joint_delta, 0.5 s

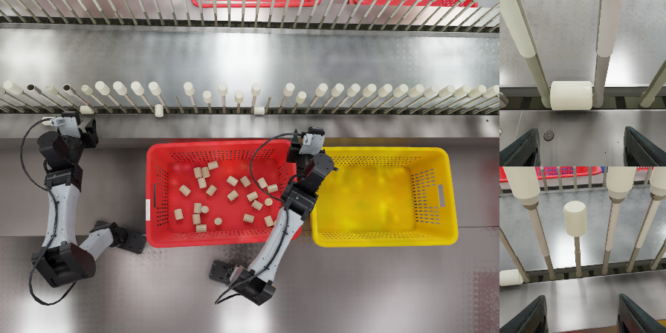R joints -12 98 93 -21 -24 -11, 512 -271 206, 89 23 -40, 25 -97 -1, 47. L joints 34 72 48 -6 12 7, 344 427 88, 82 31 -49, 35 -94 0, 56. Camera 202 -146 1081, 18 0 -98, 32 -95 6

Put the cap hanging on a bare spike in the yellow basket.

R520609570600466523499 L504502496508511500500
